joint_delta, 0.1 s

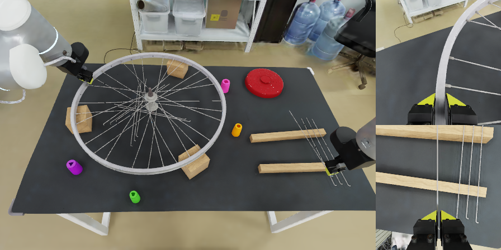R joints -89 -8 77 136 -70 33 28, 404 -460 96, 4 0 -100, 18 -98 1, 4. L joints 3 -45 15 73 31 50 22, 797 388 84, 32 -13 -94, -39 -92 0, 14. Camera 150 15 722, 56 -4 -83, -1 -100 4

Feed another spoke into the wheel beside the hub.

R647398488434540372443496 L500500500500500500500486
